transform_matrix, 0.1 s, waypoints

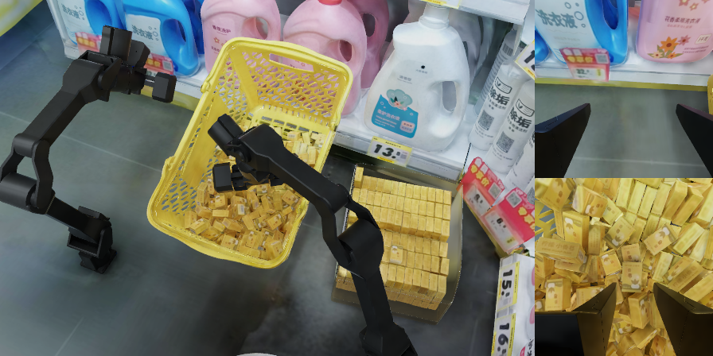R 250 34 169, 44 9 -89, 44 -89 13, 36. L 352 357 277, 76 1 -65, 2 -100 0, 86. Camera -406 -253 1064, 58 24 -78, 38 -92 0
right matrix: 0.780 0.442 0.444 0.250 0.451 -0.888 0.092 0.034 0.435 0.129 -0.891 0.169; gripper: 0.036
left matrix: 0.646 0.017 0.763 0.352 0.012 -1.000 0.012 0.357 0.763 0.001 -0.647 0.277; gripper: 0.086

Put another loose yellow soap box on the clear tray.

right matrix: 0.783 0.440 0.439 0.260 0.447 -0.890 0.096 0.037 0.433 0.121 -0.893 0.149; gripper: 0.037
left matrix: 0.646 0.017 0.763 0.352 0.011 -1.000 0.012 0.357 0.763 0.001 -0.646 0.277
